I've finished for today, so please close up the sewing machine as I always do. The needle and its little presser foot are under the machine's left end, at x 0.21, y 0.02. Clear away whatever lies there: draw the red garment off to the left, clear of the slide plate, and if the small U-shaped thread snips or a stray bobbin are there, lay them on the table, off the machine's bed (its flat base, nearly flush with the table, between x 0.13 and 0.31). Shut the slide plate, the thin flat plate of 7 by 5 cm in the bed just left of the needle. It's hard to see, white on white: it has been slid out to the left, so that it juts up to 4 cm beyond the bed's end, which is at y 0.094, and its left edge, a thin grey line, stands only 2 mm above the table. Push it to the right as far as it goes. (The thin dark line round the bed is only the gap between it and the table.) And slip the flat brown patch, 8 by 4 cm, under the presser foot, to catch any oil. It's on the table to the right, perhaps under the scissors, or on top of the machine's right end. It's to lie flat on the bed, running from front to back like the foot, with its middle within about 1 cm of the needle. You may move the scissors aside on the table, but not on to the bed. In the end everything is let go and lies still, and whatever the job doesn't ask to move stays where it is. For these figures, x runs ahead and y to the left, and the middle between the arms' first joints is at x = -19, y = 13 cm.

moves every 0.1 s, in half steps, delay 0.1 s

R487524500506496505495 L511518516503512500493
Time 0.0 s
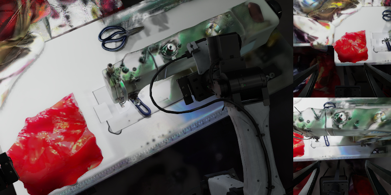C569 R537684336481588543590499543098 L411681277478586545590500545098

R476548499511492508495 L520538533504524498493
R462566497518490513489 L526548545507534498486
R449560504527486518492 L529538555514540501490
R444552515531486521495 L528526556519540505494
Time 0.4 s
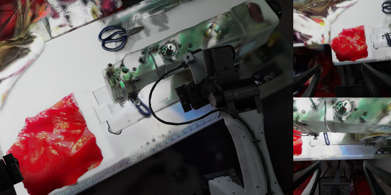C569 R534697333477587543588499547087 L414691281486589544594497535083

R457524520527492518500 L521506546519530505500
R455522523525492519491 L521504546519530505490
R451530521529490522492 L521508549519532505490
R446554512527488523495 L529526552516538502494
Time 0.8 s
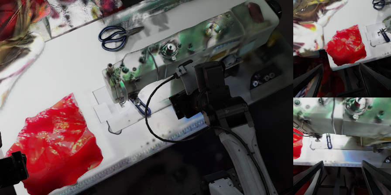C569 R528706334470581550586500552079 L416696286492587549598496522073

R457532510523490520500 L524514541516530502500
R454522518525490519492 L523514545517530500490
R450524523530490523492 L523520550517532500491
R445548513529488525495 L529532555516538499495
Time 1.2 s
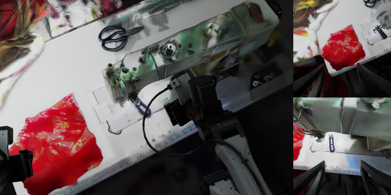C569 R523716333462574555582500557071 L420701290499585553600496508064

R456528512523492520500 L523522545513530500500
R454518518526492522491 L522522547514532498490
R449516521530490523492 L525522549516534499490
R445542513532488524495 L530534553514538498494
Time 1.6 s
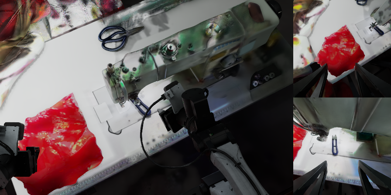C569 R517729332454567558579501561063 L423708296509584554600495492055

R456524512524490521500 L526526542512530497500
R454516521526492522494 L526526545514532498490
R451512528527492523494 L528526549517536498490
R449532521526490522500 L533534553515540496494
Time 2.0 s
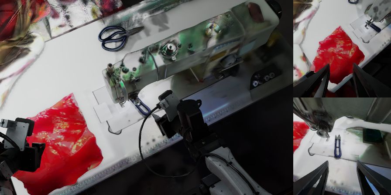C569 R512740332448560560576501565058 L426714302517582554597494478046

R452542524523492520500 L536544558515544496490
R453534532524494521500 L540546560516546495490
R455508539527496521500 L536536552518540496495
R459500541527498521500 L539538555518544496490
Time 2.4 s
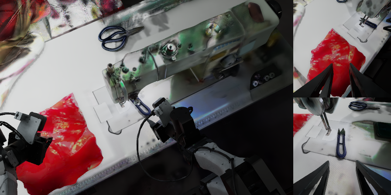C569 R508754333445560559574502567058 L430723308528581552592493461034

R460496543525498519500 L541542559518546496490
R468492536521500516500 L537532551516540495494
R478480526518500513500 L536532555516542495490
R480464523518502513500 L537526561521546496490
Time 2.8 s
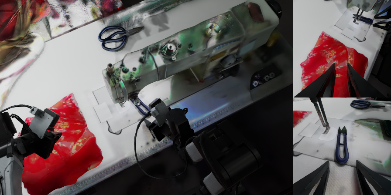C569 R505757336442554561573500568058 L435733314539580546583492444020

R487468518513502512500 L532518557521540496495
R490482510507502508500 L536528555519542495491
R492488507504500505500 L539530555519544492491
R494492505 L534520551518540493500
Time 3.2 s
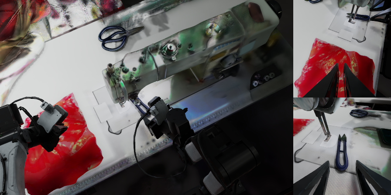C569 R504755338441550563573500568058 L438739321547578542572494431008

R495494504 L541530549516538492500
R496496505 L548534546516536492500
R498496503 L543526540514530491500
R498498503 L543528535512522491492
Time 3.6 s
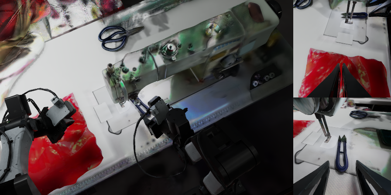C569 R504754338441549564573501568058 L443748328554576536559496419004

R498496503 L541524531509516492492
R498496503 L540520533510512493500
L535516529509510492500
L531512526507506490500
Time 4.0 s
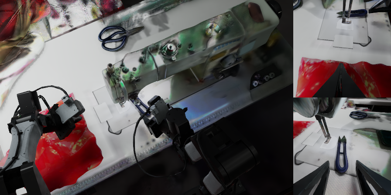C569 R503754338441549564573501568058 L448752330556575535555498416000

L526510522506504492500
L525510519504502491500
L527510518503502490500
L525512514502500491500
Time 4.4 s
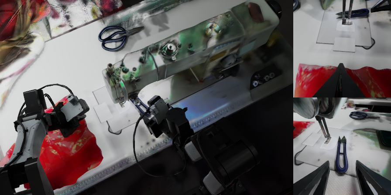C569 R503754338440549564573501568058 L450754333556575536554500416000

L524514511500500490500
L523514510500500490500
L521516506499502492500
L519514502497502490500
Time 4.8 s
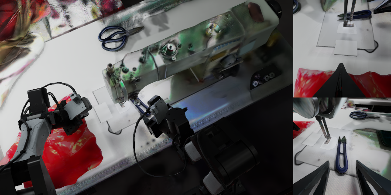C569 R503754338441549564573501568058 L452756335556574537554501416000

L516510499497502490500
L514506498499500492500
L513504500499502492500
L512504497499502492500
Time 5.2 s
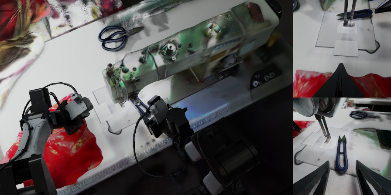C569 R503754338441549564573501568058 L452756335556574537554501416000

L512502497499502492500
L512502497499502492500
L511502498498502493500
L507502498
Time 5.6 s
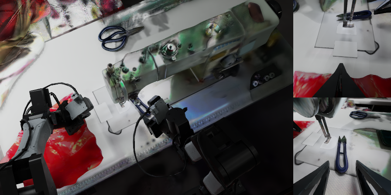C569 R503754338441549564573501568058 L453756335558573536554499416000

L504500498
hold
hold
hold
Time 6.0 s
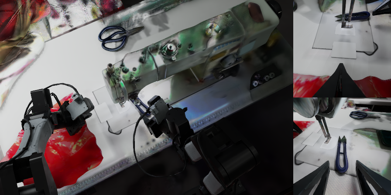C569 R503754338441549564573501568058 L454757335560572536553498415000

hold
R494508505
R488514509
R486520512 L499496502
R489520512 L498496503
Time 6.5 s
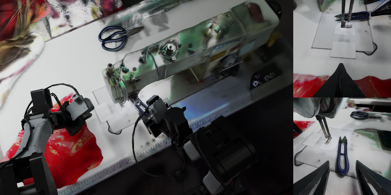C569 R501756339440550562572501569058 L454757334560572535553497415000

R493516510 L498496503
R495514506 L498496503
R498516503
R500518503
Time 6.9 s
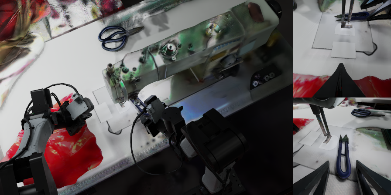C569 R501758340440550562572500569058 L454757335560572535553497415000

R500512503
R500506503
hold
hold
